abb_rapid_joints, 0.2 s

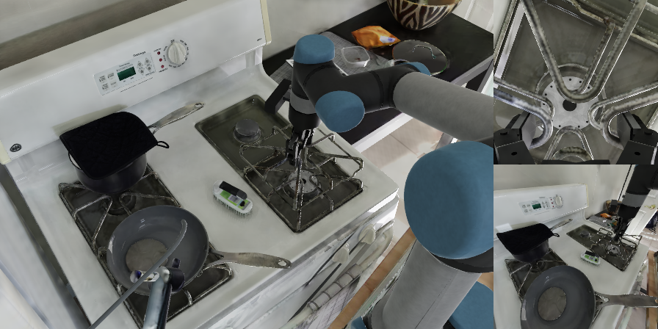R joints -199 -88 114 -115 -90 -43, 483 -28 98, -1 0 -100, 41 -91 0, 64. Camera -31 521 921, 52 -39 -76, -60 -80 1
MoveAbsJ [-199.3,-88.2,113.9,-115.4,-90.0,-43.4], vmax, fine, tool0;
g_MoveTo 63.9;

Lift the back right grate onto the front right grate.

MoveAbsJ [-200.1,-88.5,119.1,-120.3,-90.1,-44.0], vmax, fine, tool0;
g_MoveTo 24.1;
